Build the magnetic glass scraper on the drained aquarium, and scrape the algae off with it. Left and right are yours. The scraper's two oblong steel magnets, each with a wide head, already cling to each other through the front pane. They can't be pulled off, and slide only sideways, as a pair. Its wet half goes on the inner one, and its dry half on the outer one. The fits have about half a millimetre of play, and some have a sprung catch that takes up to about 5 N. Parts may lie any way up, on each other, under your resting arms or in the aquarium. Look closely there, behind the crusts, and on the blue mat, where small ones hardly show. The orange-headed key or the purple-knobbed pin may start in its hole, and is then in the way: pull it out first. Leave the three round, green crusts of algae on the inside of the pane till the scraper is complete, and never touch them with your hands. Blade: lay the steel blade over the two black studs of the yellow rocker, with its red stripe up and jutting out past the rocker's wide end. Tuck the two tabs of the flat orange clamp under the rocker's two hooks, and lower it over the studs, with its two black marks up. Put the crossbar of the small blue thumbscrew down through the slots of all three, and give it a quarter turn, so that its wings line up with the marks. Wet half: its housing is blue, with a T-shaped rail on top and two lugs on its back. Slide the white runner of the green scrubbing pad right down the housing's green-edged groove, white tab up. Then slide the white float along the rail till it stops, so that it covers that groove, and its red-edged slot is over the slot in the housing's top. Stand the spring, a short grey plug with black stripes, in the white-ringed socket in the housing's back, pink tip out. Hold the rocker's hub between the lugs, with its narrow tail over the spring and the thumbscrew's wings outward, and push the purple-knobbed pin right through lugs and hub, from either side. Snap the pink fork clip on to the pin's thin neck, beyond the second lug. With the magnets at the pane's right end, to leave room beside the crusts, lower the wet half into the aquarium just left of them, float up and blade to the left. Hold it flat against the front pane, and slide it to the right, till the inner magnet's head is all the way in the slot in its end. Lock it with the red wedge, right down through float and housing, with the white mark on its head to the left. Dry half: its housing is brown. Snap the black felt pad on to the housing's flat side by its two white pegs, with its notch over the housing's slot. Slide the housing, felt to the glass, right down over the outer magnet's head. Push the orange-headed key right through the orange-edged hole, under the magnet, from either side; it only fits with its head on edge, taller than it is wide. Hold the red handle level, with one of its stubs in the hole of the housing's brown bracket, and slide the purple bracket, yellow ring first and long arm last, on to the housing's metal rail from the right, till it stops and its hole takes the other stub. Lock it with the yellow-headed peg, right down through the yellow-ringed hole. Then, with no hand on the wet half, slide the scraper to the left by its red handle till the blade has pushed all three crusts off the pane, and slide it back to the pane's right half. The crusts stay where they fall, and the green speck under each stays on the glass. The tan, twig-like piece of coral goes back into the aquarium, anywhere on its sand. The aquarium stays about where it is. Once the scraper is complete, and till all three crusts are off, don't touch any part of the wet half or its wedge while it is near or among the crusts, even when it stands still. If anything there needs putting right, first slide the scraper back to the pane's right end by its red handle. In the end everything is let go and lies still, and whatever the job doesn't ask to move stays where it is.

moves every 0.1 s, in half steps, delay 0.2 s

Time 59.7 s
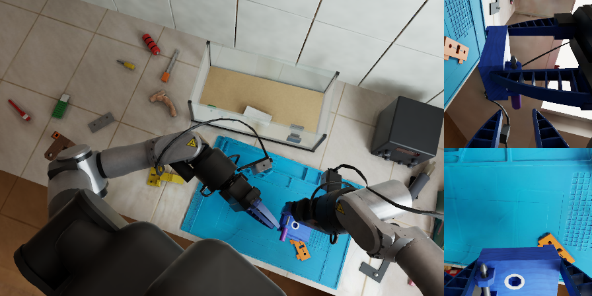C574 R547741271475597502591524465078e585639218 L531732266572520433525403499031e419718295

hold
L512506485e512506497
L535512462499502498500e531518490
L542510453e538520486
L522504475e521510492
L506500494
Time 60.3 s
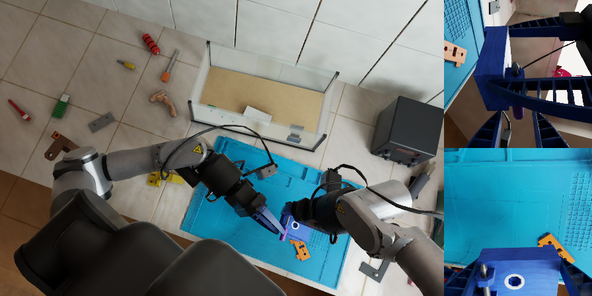C574 R547741271475597502591524465078e585639218 L536734260572519433525403498031e422719294

hold
hold
hold
L502500499499500498470
L500500500499500498469
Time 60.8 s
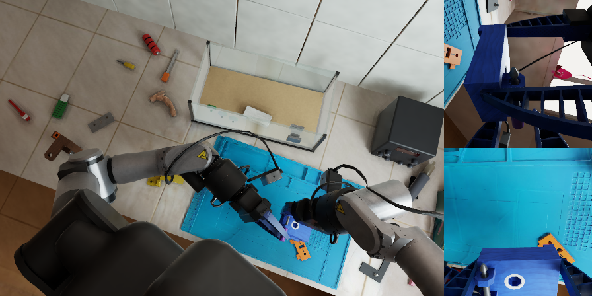C574 R547741271475597502591524465078e585639218 L537734260571519433525403499031e423720294

L500498500500500500484
L500498500500500500490
L500500500500500500490
L498500501500500500490
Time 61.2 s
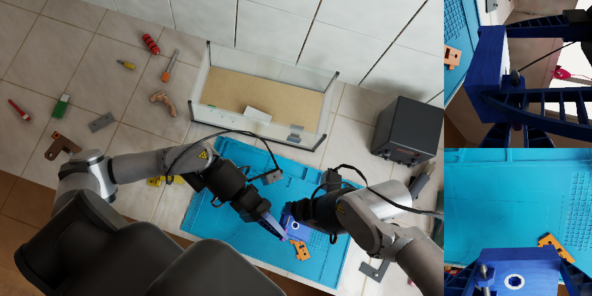C574 R547741271475597502591524465078e585639218 L537734260572519433524403499011e424721293

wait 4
L498500497
L498500492
L496500490
L496500490
L496500493
L498500492
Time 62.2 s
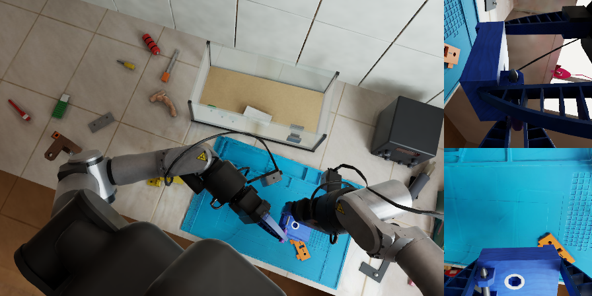C574 R547741271475597502591524465078e585639218 L537734258572519433524403499011e423721293

L496500490
L495500489
L495500489
L498500492
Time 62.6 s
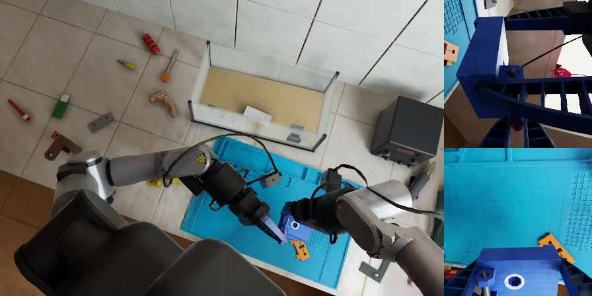C574 R547741271475597502591524465078e585639218 L536734257572519433524403499012e422721293

L498500492
L496500490
L495500489
L495500489
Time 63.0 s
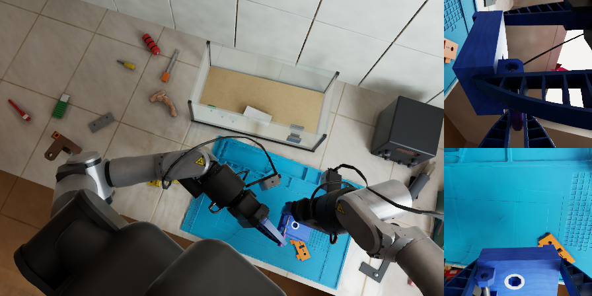C574 R547741271475597502591524465078e585639218 L536734256572519433524403499012e422721292

L496500490
L496500490
L496500490
L496500490
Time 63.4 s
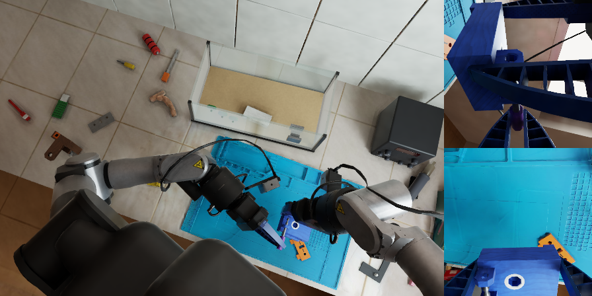C574 R547741271475597502591524465078e585639218 L535734254572519433524403499012e421721291

L495500489
L498500492
L498500492
L496500490
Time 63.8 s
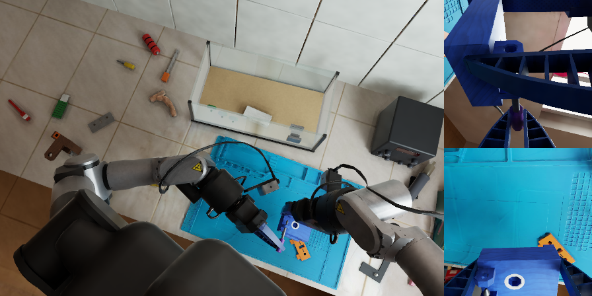C574 R547741271475597502591524465078e585639218 L535734253572519433524403499012e420721291

L495500489
L495500489
L498500492
L498502492
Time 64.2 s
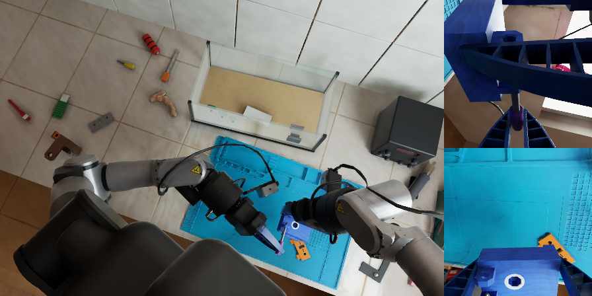C574 R547741271475597502591524465078e585639218 L534733251572519433524403499012e420721290

L495500489
L494500487
L495500489
L496500493
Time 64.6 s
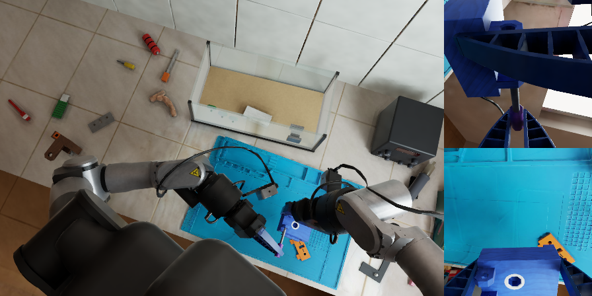C574 R547741271475597502591524465078e585639218 L534733250572519433524403499012e419721290

L496500493
L496502490
L495502489
L496500490
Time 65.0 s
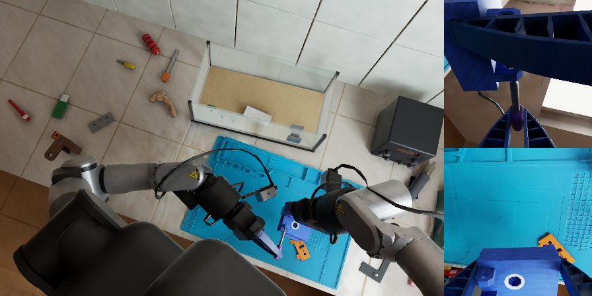C574 R547741271475597502591524465078e585639218 L533733249572519433524403499012e418721289

L499500494
L498502492
L496502490
L495502489
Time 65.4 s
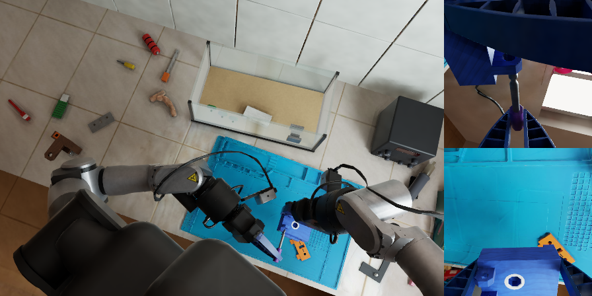C574 R547741271475597502591524465078e585639218 L533733247572519433524403499012e418721289

L495500489
L496500493
L498502497
hold
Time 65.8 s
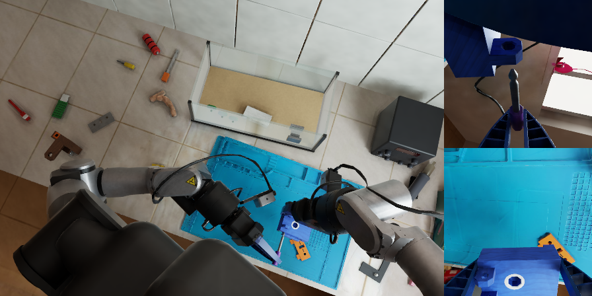C574 R547741271475597502591524465078e585639218 L532733246572519433524403499012e417721288

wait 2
R512456500
R522412498
R519432507
R507478507e505502490
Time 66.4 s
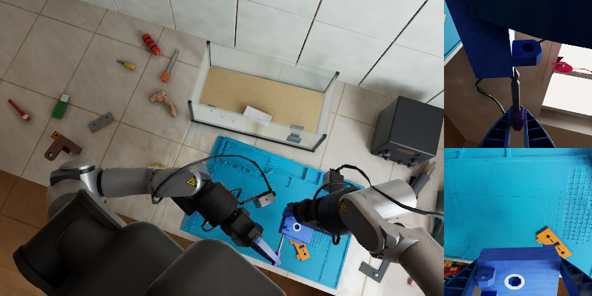C574 R549733270475597500591524465078e585637216 L532733245572519433524403499011e417721288

Re505510497
hold
hold
hold
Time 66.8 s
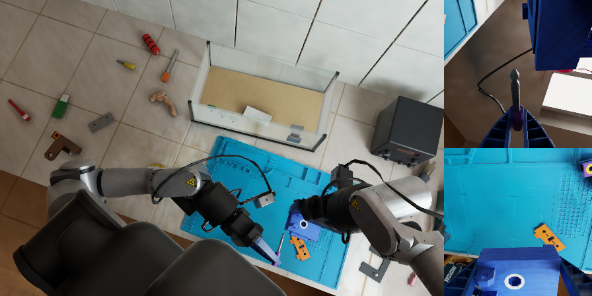C574 R550731271475597502591524466078e586636214 L532733245572519433524403499011e417721288

R504500510504496500490e501502497
R515504536518490496490e504506495
R530506573535482492490e508510490
R541500597548472487490e509516488
R550488620560466480490e511518484
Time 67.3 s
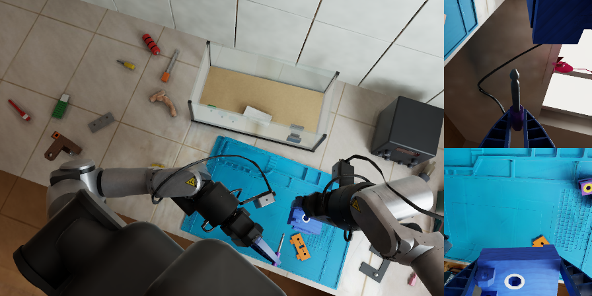C574 R553731279478597513594525477078e586637213 L532733245572519433524403499011e417721288

R551470629567460475490e512520481
R546454624567456471490e512522481
R542440615565454465490e512524481
R534428601563456461490e511522479
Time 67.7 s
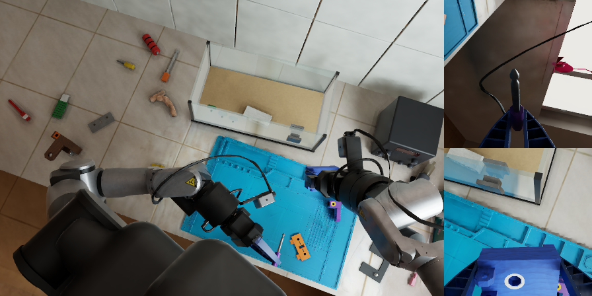C574 R564725306485584552598507516078e589641209 L532733245572519433524403499011e417721288

R523426580557462463490e509518480
R512432558547468469490e508514483
R503448536535476476490e506512487
R504468518521486485490e504506491
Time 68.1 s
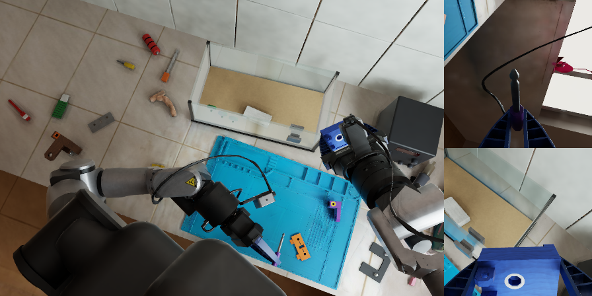C574 R569710324485559579586469540078e590644206 L532733245572519433524403499011e417721288

R500488504506494494490e501502497
hold
hold
hold
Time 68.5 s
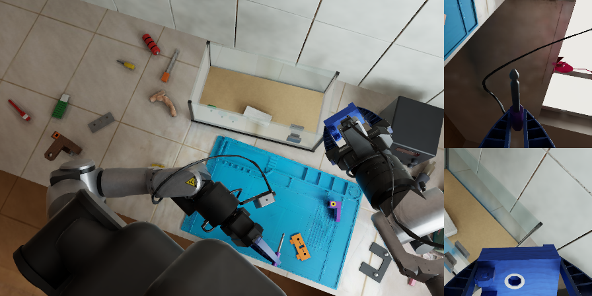C574 R570706326484554583581460542078e591646205 L532733245572519433524403499011e417721288

hold
L502496499e501500502
L505486497496500498490e505500504
L511472495490500495490e510500508
L516458492484500493490e515500512
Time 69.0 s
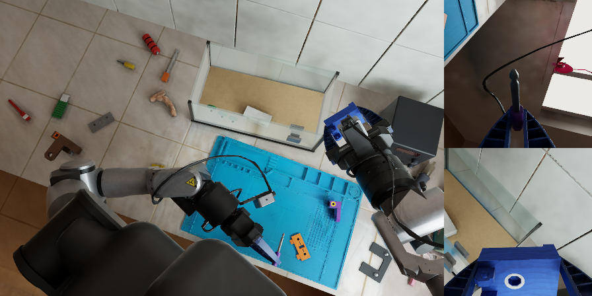C574 R570706326484553583581459542078e591646205 L533732245572518433524403500011e418721288

L523448491480500494490e519498516
L525438492477500493490e524498520
L528432492474500495490e528496523
L531428493469500495490e531496523
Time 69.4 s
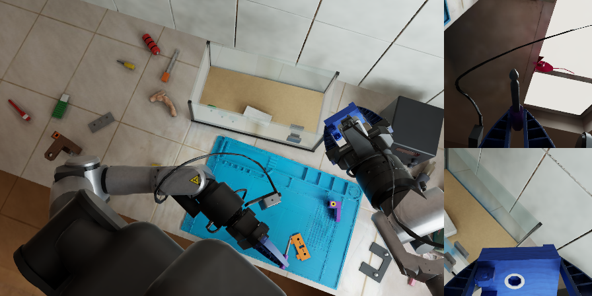C574 R570706326484553583581459542078e591646205 L537722244573504432520403515011e421721291

L534426498467500497490e535494526
L536426501465498500490e536492527
L538430505463498504490e537490529
L539440507463500509490e538488528
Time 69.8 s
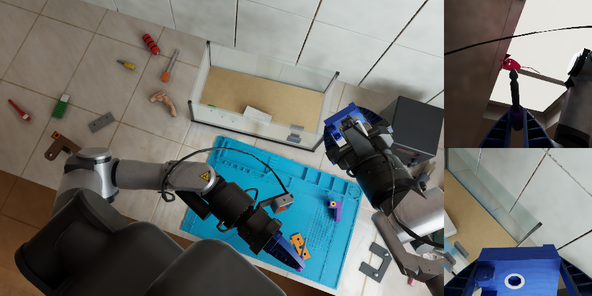C574 R570706326484553583581459542078e591646205 L544706244574486434518410539011e427720296

L544450511463498513490e541486529
L547458511463498516490e541482529
L548472510466498521490e544480529
L553486510466498525490e543478528
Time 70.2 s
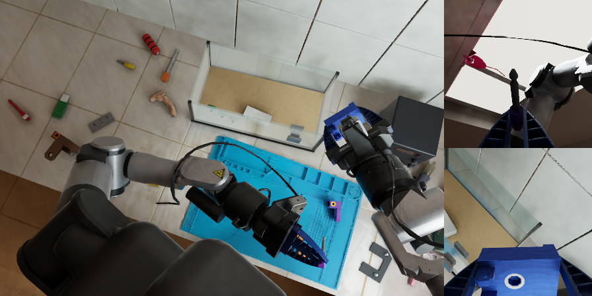C574 R570706326484553583581459542078e591646205 L553696247577475442525427564011e435717302

L552498508468498529490e543478525
L551514506473498533490e541476524
L546524502476498533490e541474524
L544534499478498537490e540472523
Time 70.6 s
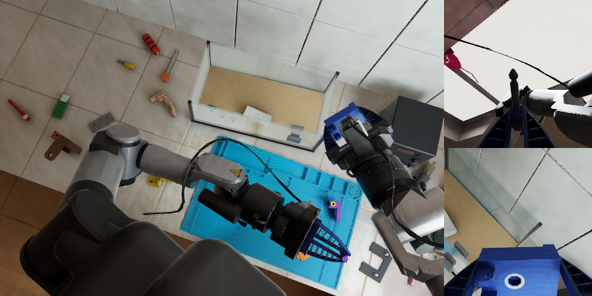C574 R570706326484553583581459542078e591646205 L564696250584480449536451579011e443712307

L537544496481500538490e539472521
L532550495485500537490e537472518
L525556494488498538490e533472515
L516556492491498536490e530474514
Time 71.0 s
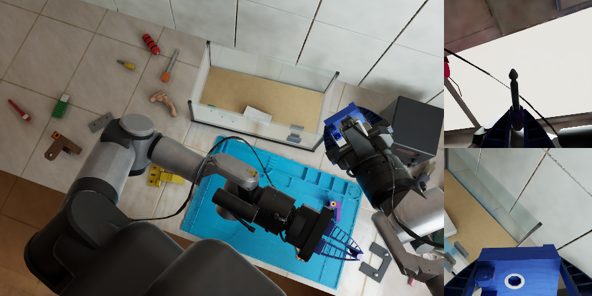C574 R570706326484553583581459542078e591646205 L572706250588498453545476586011e451707311

L512556493492500533490e528476511
L506552494495500531490e525476510
L501546495496500528490e521480508
L499538494497500523490e518482506
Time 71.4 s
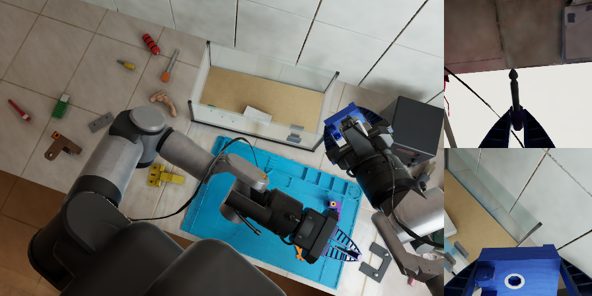C574 R570706326484553583581459542078e591646205 L575719249587518454548493588011e456702314

L498532497499500517490e515486505
L497522495498500513490e511488503
L498512497500500507490e508492502
Le504496500
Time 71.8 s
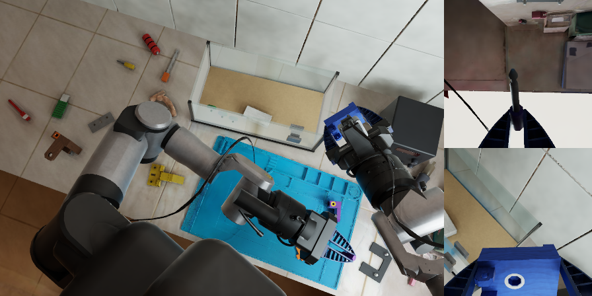C574 R570706326484553583581459542078e591646205 L574726249584529454548502588012e459699315

hold
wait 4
L498506492501502506490e508492502
L486532473505506520490e526476505
L463566455516510537490e548456506
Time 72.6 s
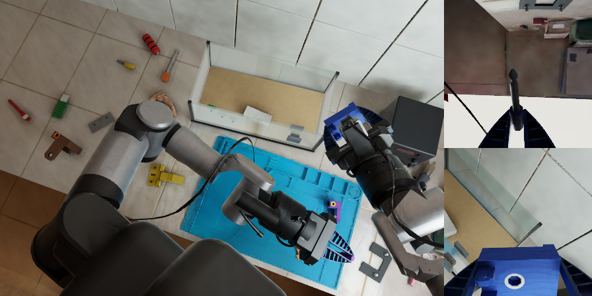C574 R570706326484553583581459542078e591646205 L574727249583532454548502588012e462696316

L436596453527514552490e561438505
L408610472537516560490e568424500
L389610507544512560490e565418495
L385594538547510553490e556422492
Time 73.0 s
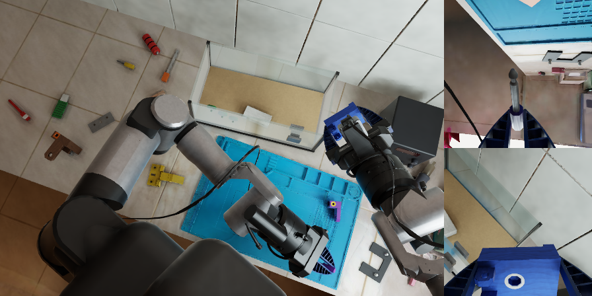C574 R570706326484553583581459542078e591646205 L561747241561567457553506584012e471686316

L399568553542506545490e542434488
L437536543528504527490e525458492
L478510518511502510490e510482496
L495502503
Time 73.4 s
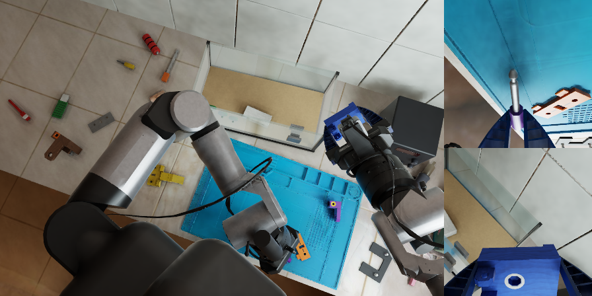C574 R570706326484553583581459542078e591646205 L541761250533592477556500583012e480674315

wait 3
L500504500
L498508501502500499490
L498510501
L496510500502500503490
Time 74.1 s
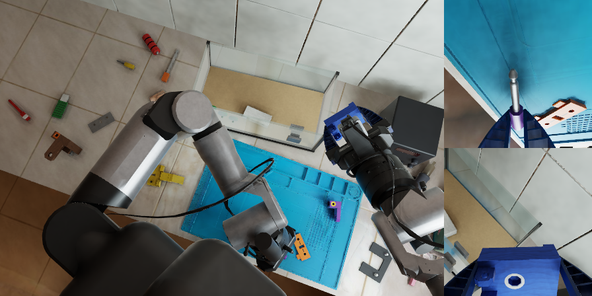C574 R570706326484553583581459542078e591646205 L541762250533592478556500583012e481673314

L497506499
L500506500
L501508502
L500510500
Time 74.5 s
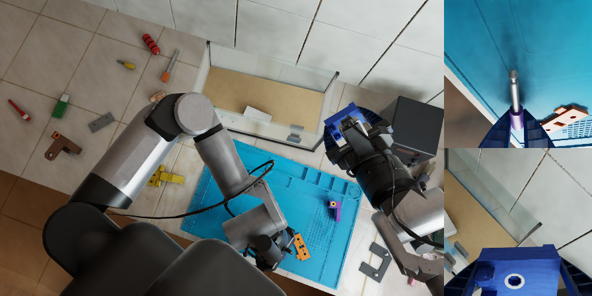C574 R570706326484553583581459542078e591646205 L540764250531593479556500583012e481674314

L499510498
L499510498
L500508500
L500506500
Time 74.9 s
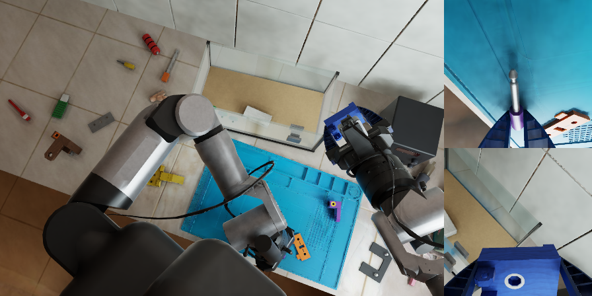C574 R570706326484553583581459542078e591646205 L540765250532593479556499583012e482674313

L500500500
hold
L500498500
hold
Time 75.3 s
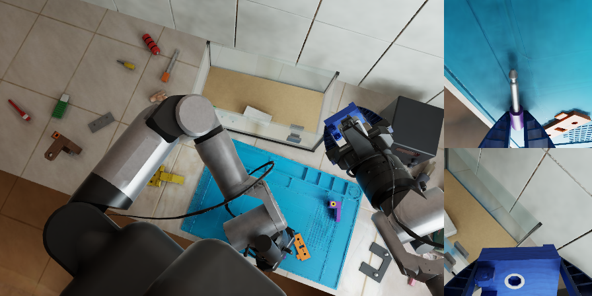C574 R570706326484553583581459542078e591646205 L540765250532593479556500583012e482675313

hold
hold
L502500499499500498516
L502500499499500498516
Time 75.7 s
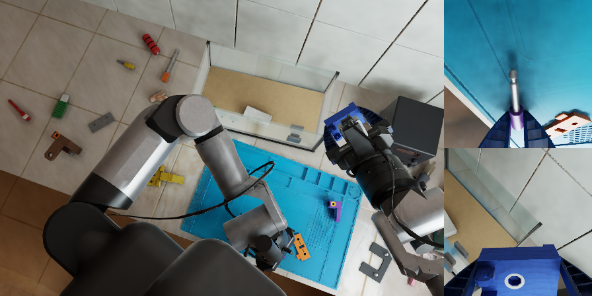C574 R570706326484553583581459542078e591646205 L540765250531593479556500583012e482674313

L500500500500500500513
hold
hold
hold
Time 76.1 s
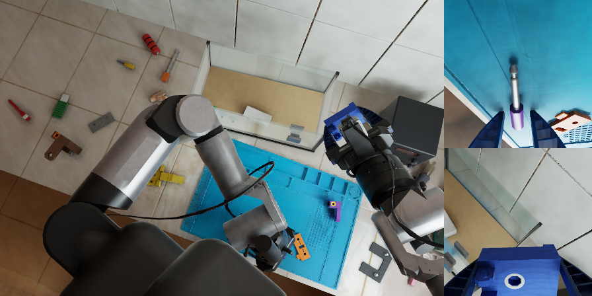C574 R570706326484553583581459542078e591646205 L540765250532593479556500583027e481673314

hold
L497460502
L495422503
L489400513501500497511
L478396521501500497511
L486438516501500497507
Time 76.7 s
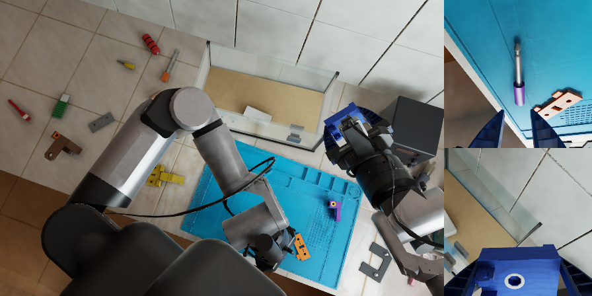C574 R570706326484553583581459542078e591646205 L538753251531593479556500583032e480667315

L499480505
hold
hold
hold
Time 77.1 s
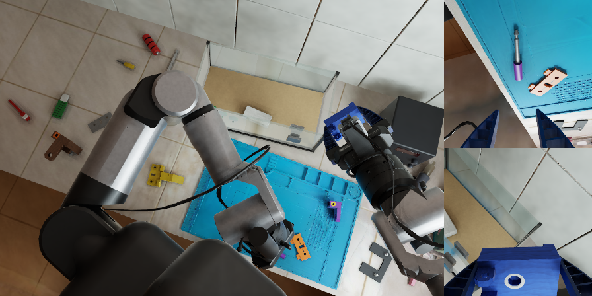C574 R570706326484553583581459542078e591646205 L536745252532592479556499583038e477660318

L503500501e498502501
L504496495496498500500e497508502
L507488489492496498500e491516505
L509482485487494498500e486524508
L512478481484492496500e483530510
